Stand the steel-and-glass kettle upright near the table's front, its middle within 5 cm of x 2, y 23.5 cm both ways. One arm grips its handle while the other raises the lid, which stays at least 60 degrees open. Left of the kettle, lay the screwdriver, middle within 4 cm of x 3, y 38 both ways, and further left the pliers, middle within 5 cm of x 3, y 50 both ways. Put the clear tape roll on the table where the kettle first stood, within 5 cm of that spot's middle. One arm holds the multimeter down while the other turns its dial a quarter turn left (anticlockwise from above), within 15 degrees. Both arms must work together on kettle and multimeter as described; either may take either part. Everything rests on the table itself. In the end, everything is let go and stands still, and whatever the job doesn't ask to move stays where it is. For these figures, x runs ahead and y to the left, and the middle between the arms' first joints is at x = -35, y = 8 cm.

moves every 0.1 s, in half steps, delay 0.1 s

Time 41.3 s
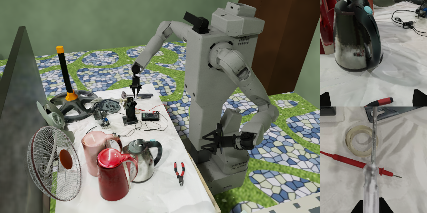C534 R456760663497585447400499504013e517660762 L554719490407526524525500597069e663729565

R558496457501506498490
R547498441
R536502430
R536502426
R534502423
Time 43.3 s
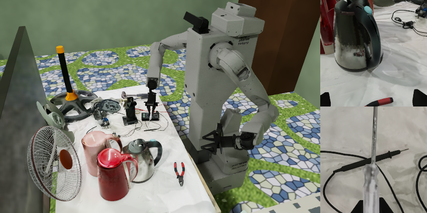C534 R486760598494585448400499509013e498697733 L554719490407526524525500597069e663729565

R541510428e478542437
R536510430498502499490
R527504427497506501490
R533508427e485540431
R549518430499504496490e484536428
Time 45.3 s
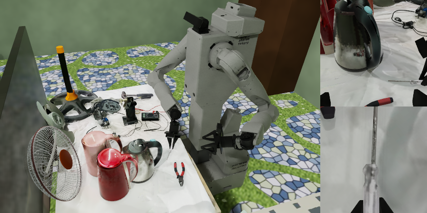C534 R519774533488585450403501526013e496725665 L554719490407526524525500597069e663729565

R505512468
R506518470e496494464
R514512473e493490466
R509506480
R499506485
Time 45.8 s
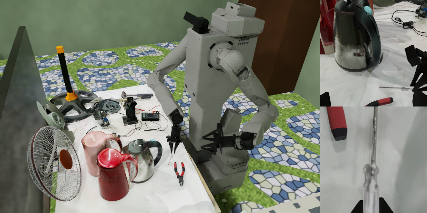C534 R520776527487585449403501526013e495724659 L554719490407526524525500597069e663729565

R498514493
R499516496
R501516496
R506516496
R504514495
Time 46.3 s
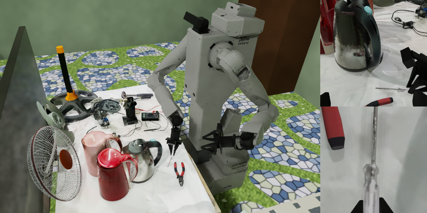C534 R519779525486585449404501527013e496724657 L554719490407526524525500597069e663729565

R503510499500500500517
R502504501500500500517
R502502501500500500514
hold
hold
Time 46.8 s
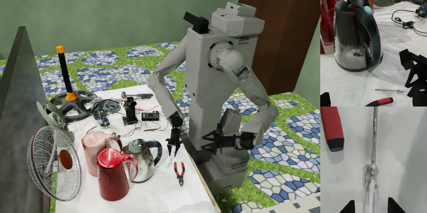C534 R519780525486585449404501527028e496724657 L554719490407526524525500597069e663729565

R502504501
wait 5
R501472509
R499444519
R495432530
R485440541497498501500 Le483512506
R476460559497494501500 Le480514508
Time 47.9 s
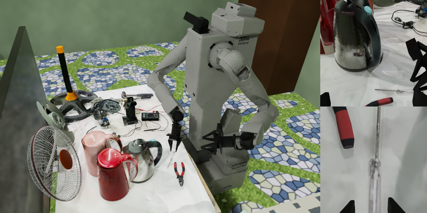C534 R521769529487584448403501526028e493722661 L555719490407526525526500597069e662730565

R469468568497492503500e449456569
R463474574499492504500e449450575
R461474573496492505500
R462474569494494504500
R464482574497494503500 Le485510505
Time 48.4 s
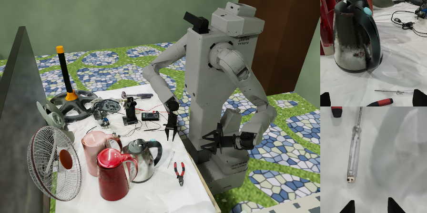C534 R515762545491582444402501518028e485714678 L554718490407525525526500597069e660731566

R464486574497494501500 Le485510507
R461484573497494503500
R459484572497496503500
R461488573497496501500
R461490573497496501500
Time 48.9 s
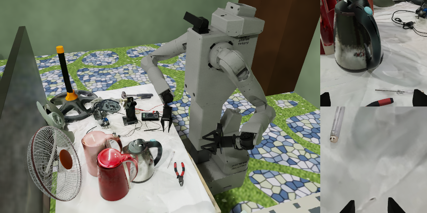C534 R509759562495580440401502511028e482704698 L554719490406526525525500597069e659732566

R458490574499496504500e517468589
R456490573499498504500e525472590
R461496573497498501500
R470504576
R464498576497498501500
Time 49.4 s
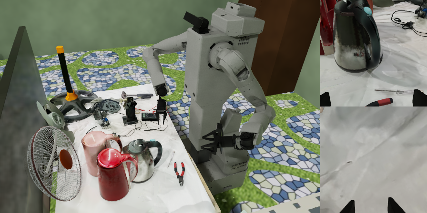C534 R502759579498579439400503506028e486695718 L554719490407526525526500597069e659732566

R457490572e536466581
R453490572497498503500e543470580 Le490506503
R462498576 Le490506503
R477508581501496498500
R467498573 L483504506500494500500
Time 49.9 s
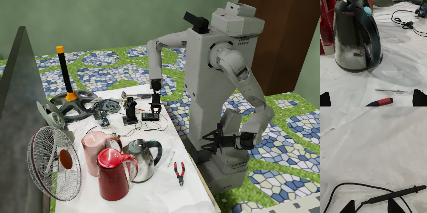C534 R493757595500576435400502502028e493686735 L554719490407526525525500597069e657733568

R461494573497498501500e544464561 L465508513501490498500
R458490570497498503500e546466559 L455508520503488499500
R462498576497498501500 L455504520500486500500
R474510582 L458504517500486500500
R462500576499500502500 L459506519500486500500
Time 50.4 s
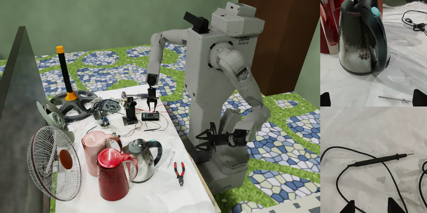C534 R486756611503574433400502498028e502677748 L545721493405527514515499599069e653735573

R461496573497498501500 L458506517500486500500e487504525
R461496573497498501500 L457504518500486500500e492502521
R456494573499498504500 L459506519501488498500
R459492572 L462508518501488498500
R457494572499498502500 L460508517500486500500
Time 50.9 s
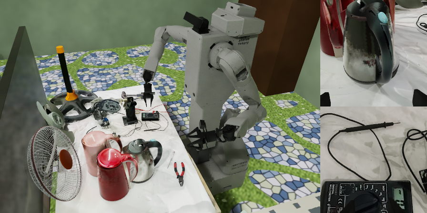C534 R478755628506572431400502494028e510668756 L534723497404529502502499600069e650737579

R457494572497498501500 L458504517500486500500e489502517
R453494570497498503506 L457502518500486500500e499500508
R452494568499500502506 L459504519501488498500
R445496563499500502513 L462508516501488498500
R441494557499500504510 L460506515500488500500
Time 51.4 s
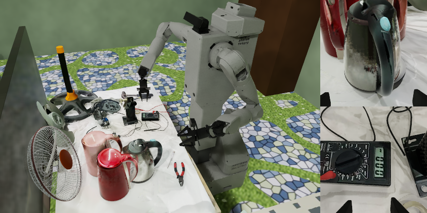C534 R469755644509570430401502490037e515662761 L524725501405530490489499599069e646738583

R434496553501502503519 L455504518500486500500e492504504
R437498545501502503515 L458502515500488500500e503500492
R454496526499502502508 L476500513
R471512511499502502508 L482502504499494497500
R480524501500500500507 L476504506499490497500
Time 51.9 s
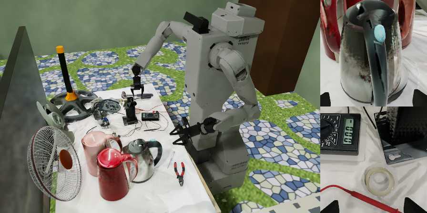C534 R457756654507571430400501491058e515661761 L516727504407531481480499598069e644739585

R482528496 L472500513500492500500e502502488
R489520496 L482498508e517498476
R497516497e499518496 L487500506498498499500
R501516496e503518497 L491504501
R505524498 L487502506500496500500e504500489
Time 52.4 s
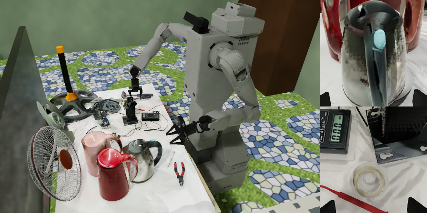C534 R453759652506571429400499491061e513664759 L511727506408531476475500597069e644739583

R511532498 L487502506e506500483
R510526495 L487502506500498500500
R500514494 L488502504501496498500
R496508494 L488504504
R497506497 L490500503e504500484
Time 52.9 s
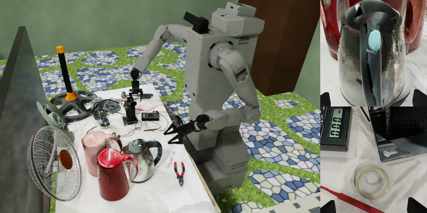C534 R455764652507571430400501491061e512667758 L508727508409531474472499596069e644739582

L496498499e511498483
hold
hold
hold
hold
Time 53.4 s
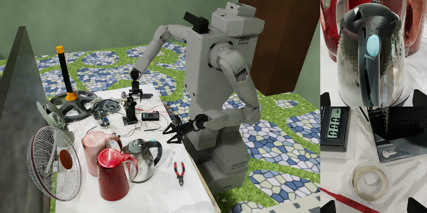C534 R455765651507571430400501491061e511669757 L507727507409531473471499596069e642740580

R502520488 L477510494498496499500
R503538474 L451516489498492499500
R509552463 L433516486499492502500
R513554458 L430506483501494504500e439526469
R509544469 L441508481e452520461
R505534481 L449510483
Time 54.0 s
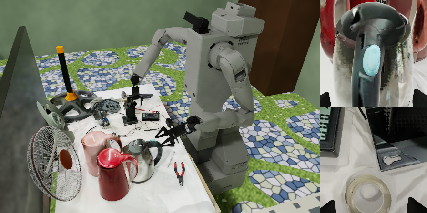C534 R455775644507571430400501491061e508674753 L494732505410531468466499594069e632744578

R502526488 L454510481
R502524494 L456508482
R501516496500500500460 L471502492500500500460
R503506499500500500460 L489496496500498500460e493502485
R503500499498500499460 L496494499497500501460e502500488
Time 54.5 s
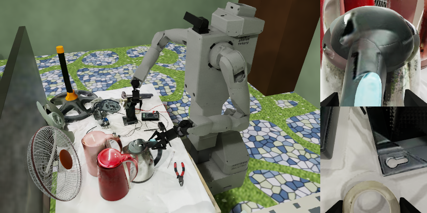C534 R455779643507571430400500491047e507678751 L487734501411531467465499594034e625746573

R502500501500500500460 L497498501500502500466
R502500501500500500460 L499500502500502500470
R500500500500500500460 L499498502500500500470
L499500502500500500470
R500484500 L502486501499500502490
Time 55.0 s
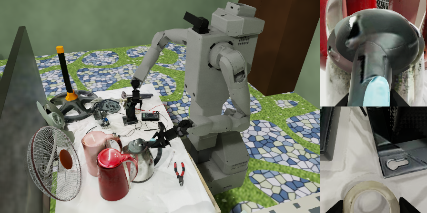C534 R456779643507570429400500491047e507677751 L487734501411531467465499594031e626746572

R501466503 L506472502499500504490
R499450508 L508460503498500506490
R494442517 L508450503495500509490e510498491
R487436519 L506442500494500511490e509498486
R488438521 L504434501495500513490
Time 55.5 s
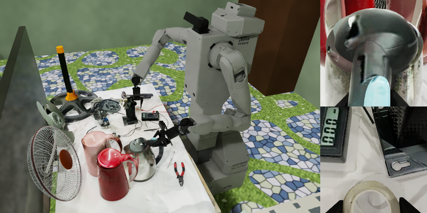C534 R457771645507571430400501490047e509673754 L489732503411533468466499594030e627746572

R493460512 L500442500495500513490
R494482504 L497454497495500513490
R498494499 L495464496496500511490
R500496494 L497466497497500509490
R500496494 L497466497497500509490
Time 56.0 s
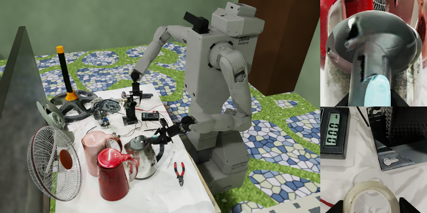C534 R456766648507571430400500491047e511669757 L489729503411531468466499594030e628746571

R499496496 L497466497497498509490
L497470497497500508490
L497480497
L496490499
L498496499
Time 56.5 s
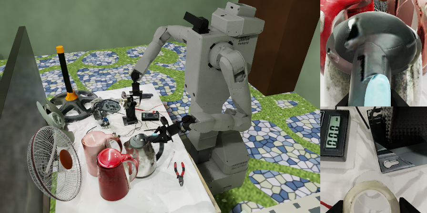C534 R456766647507571430400500491047e511669757 L489725502410528468466499594030e628746571

hold
hold
hold
R523486496 L511498523500514500490
R548470490 L520498545500528500490
R560460486 L528502559500536500490
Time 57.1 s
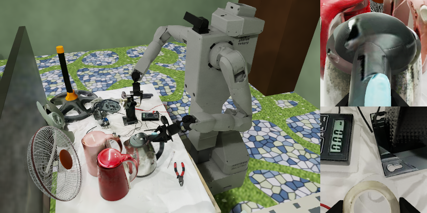C534 R460762644507570429401500490047e512668757 L490723506407526476475499597030e631745568

R555464488 L531510554501534498490
R547466475502504501490 L534510548501532496490
R542466460 L533506550499532496490
R536468449500502500490 L531504554501534498490
R528470440 L531504556503536499490
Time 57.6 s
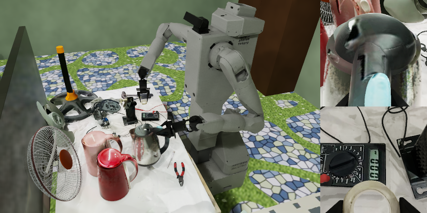C534 R472754638506572430400501493047e514665760 L497724520404526505505499600030e645739558

R522470434498502499490 L531506554503534499490
R521470431498504499490 L531508550501532498490
R523470432 L531506550501534496490
R523470432497502501490 L531506554503534497490
R520470433 L530504553503534497490
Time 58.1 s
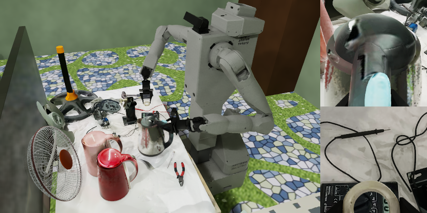C534 R477747622503571430400501496047e509669755 L504723534410526535536499593030e654733547

R522472434500502500490 L530504553503534497490
R517474430e476548468 L531508554505534498490
R514472426e474552461 L531510550505532498490
R515484424498498499490 L526522535504524495490
R522498427499494496490 L521530525505518493490
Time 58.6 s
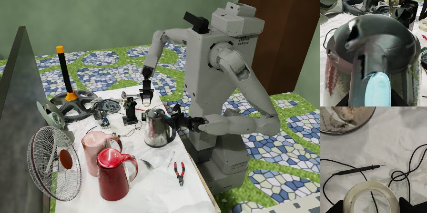C534 R479739605501571430400500498047e502678747 L510724547423526559561500579030e657729537

R504492425498492499490 L516536508506508496490
R489490426497492501490 L514538497506500496490
R476490425499490502490 L516534491506498496490
R472494426499488502490 L517530489506498494490
R467496426499488502490 L517526487506498496490
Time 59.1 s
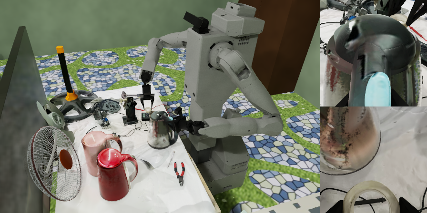C534 R479738588509571430401501489047e492687733 L513730547426527562564500577030e659726535

R466500430499488502490 L517524487506498496490
R468502431499486502490 L516526491506498496490
R466500430499486502490 L513528492506498496490
R464498429499488502490 L510524495506498494490
R464498429499488504490 L508522495505498491490
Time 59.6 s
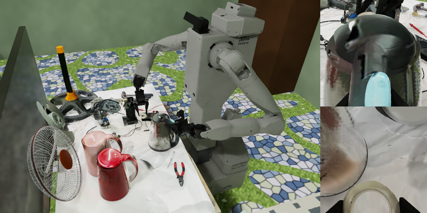C534 R471739572517571432403502477047e482691715 L515732545426525562564501577030e661725536

R468502429499486502490 L508520496505498491490
R471506428499486502490 L508520496505498493490
R474510425497488501490 L508520496505498493490
R480512425497488501490e482518421 L508520496505498491490
R488520428499490502490e488522421 L507516498503498492490
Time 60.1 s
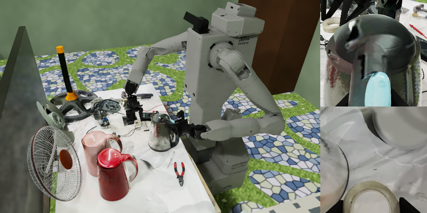C534 R465741555525571434406501466047e475693697 L515733545425524562564499577030e661725536

R492526427499490502490 L506514500
R498530429500490500490 L504512501
R502532430500492500490 L502508501
R506532432499494502490 L502506501
R511536436499494502490 L502504501
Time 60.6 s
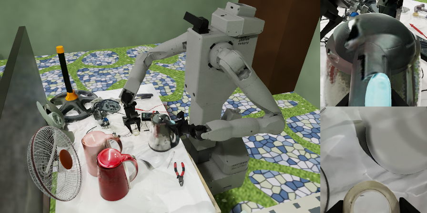C534 R464747538529570435409501459047e473697679 L515733544425525561563498578030e662725537

R514542437500494500490 L502504501
R514544437500494500490e517530430
R516544438e521532431
R521546437500496500490
R524550441500494500490
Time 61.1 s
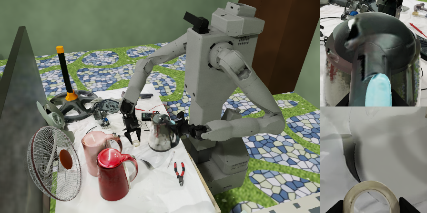C534 R466756523531571436410500455047e475702662 L516734544425526562563498577030e662725537

R519546441500494500490
R519546441500494500490
R521548442
R525548443e536526430
R527546448501496498490e538526437
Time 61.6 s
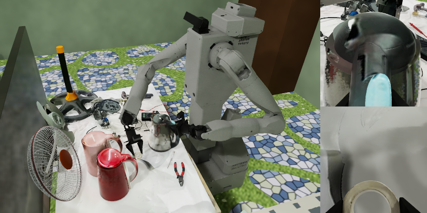C534 R470767510533571438412499452046e480705647 L516734544425526562563498577030e662725537

R525536467
R518530475 Le497506509
R511528481 Le497506509
R508532484
R509528486
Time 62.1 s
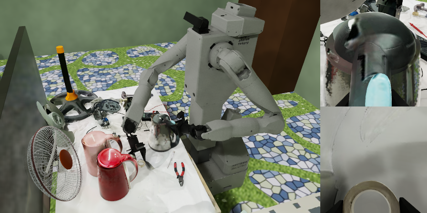C534 R473773503535570438413500451047e485708637 L516734545425525561563498578030e662726538

R513524488
R510516491
R506516496
R502520501
R499524504
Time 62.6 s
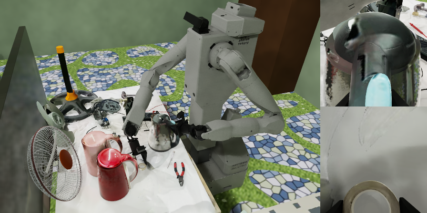C534 R475776500535570438413500451047e487709634 L516734545425525561563498578030e662726538

R501526503
R502520501
R504514499501500503524
R504508499501500503524
R504506501500500500521
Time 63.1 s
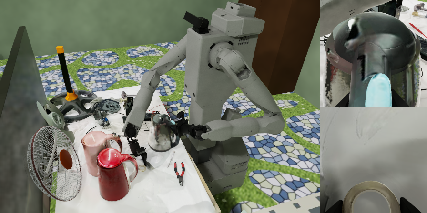C534 R475779500535571438413500451065e488710633 L516734545425526562563498577030e661726538

R501506503
R501508503
R502506501
hold
hold
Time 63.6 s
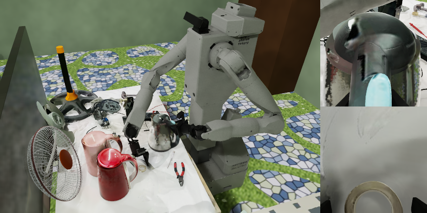C534 R475779501535571438413500451068e488710634 L516734545425526562563498577030e661726538

hold
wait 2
R498472506500500500521
R495444513500500500521
R492426523500500500511
R478424530
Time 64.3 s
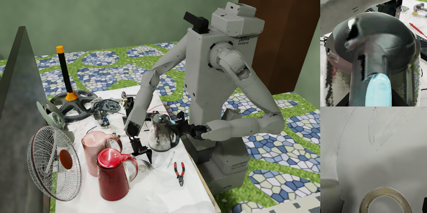C534 R478773502536571439413501450088e486709638 L516734545425526562563498577030e661726538

R477430539499498502500
R485436546
R490440550500496500500e478490556
R492442552500494500500e480490555
R490444552499496502500
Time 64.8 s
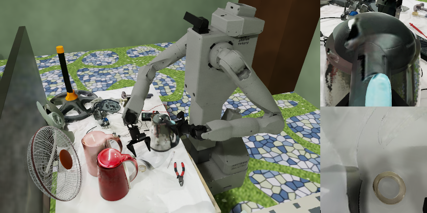C534 R475756512538570439415500447088e479705650 L516734545426526562563498577030e661726538

R494448553502494501500
R492444552
R487438548499496502500
R489436549497494501500
R490438550
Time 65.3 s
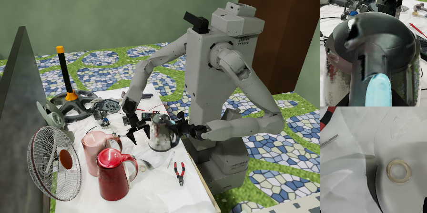C534 R476744524541571442418500442088e474701662 L516734545426526562563498577030e661726538

R490440550500496500500e489484547
R492440550500494500500e490484545
R492444550500496500500
R497448554502496501500
R497444554500494500500
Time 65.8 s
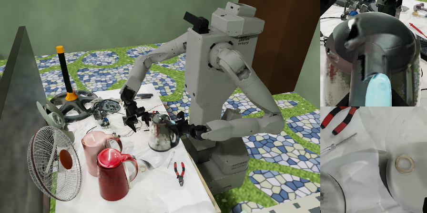C534 R475731536544571445421501439088e471696673 L516734545426526562563498577030e661726538

R498438552498494499500
R504442553496494499500
R514450556496492499500
R528464559496488494500
R535472557492486493500e513508552
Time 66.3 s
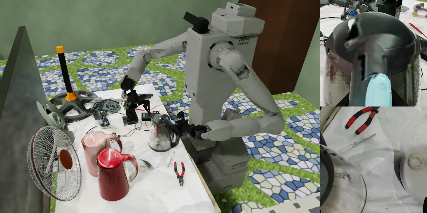C534 R479718548550568446426501432088e471692684 L516734545426526562563498577030e661726538

R545486552490488492500e522520551
R554504550491488490500
R540516536497490490500
R532508529496492492500
R531502526496492494500
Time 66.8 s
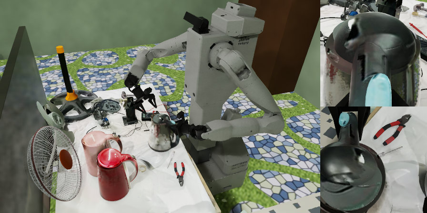C534 R488717558559561447433501426088e474695693 L516734545426526562563498577030e661726538

R535498526494492494500
R522500521498496495500
R515510512
R512514502e510516502
R513514500e511518500
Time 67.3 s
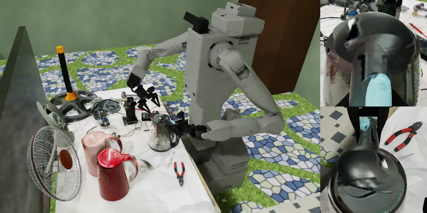C534 R493718561563558448436500423088e476696696 L516734545426526562563498577030e661726538

R513516498
R512512496
R511510498
R511512498
R511512500
